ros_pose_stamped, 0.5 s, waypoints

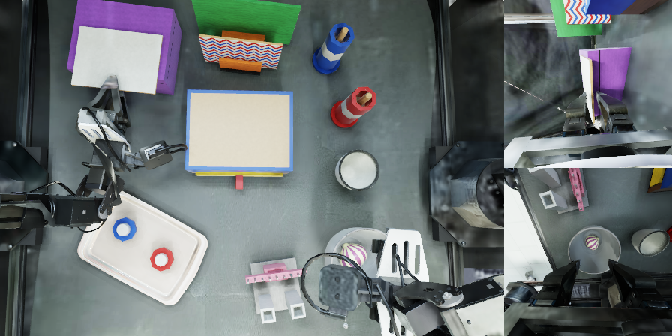R -121 -215 143, 0 0 -100, 100 -8 0, 54. L 196 225 92, 97 -11 -20, -19 4 -98, 19. Camera -5 -1 700, 8 -3 -100, 0 -100 3
right_pose: {position: {x: -0.1214, y: -0.2149, z: 0.1429}, orientation: {x: -0.735, y: -0.678, z: 0.000, w: 0.000}}
right_gripper: {position: 0.0538}
left_pose: {position: {x: 0.1963, y: 0.2246, z: 0.0920}, orientation: {x: -0.509, y: 0.582, z: -0.469, w: 0.426}}
left_gripper: {position: 0.0193}

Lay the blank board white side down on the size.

right_pose: {position: {x: -0.1213, y: -0.2152, z: 0.1422}, orientation: {x: -0.733, y: -0.681, z: 0.003, w: 0.003}}
right_gripper: {position: 0.0526}
left_pose: {position: {x: 0.1959, y: 0.2254, z: 0.0992}, orientation: {x: -0.502, y: 0.571, z: -0.481, w: 0.437}}
left_gripper: {position: 0.0000}
